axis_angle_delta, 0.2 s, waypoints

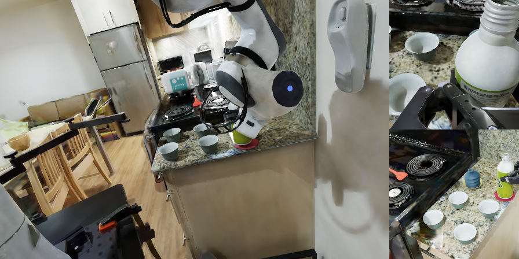R 645 169 123, 29 85 -43, 95 -32 -1, 64. Camera 229 -386 393, 36 85 -38, 85 -47 -23

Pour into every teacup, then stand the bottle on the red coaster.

position: 1.5 0.2 -1.1; rotation: 0.19 -0.40 -0.90 1.7; gripper: 2.4
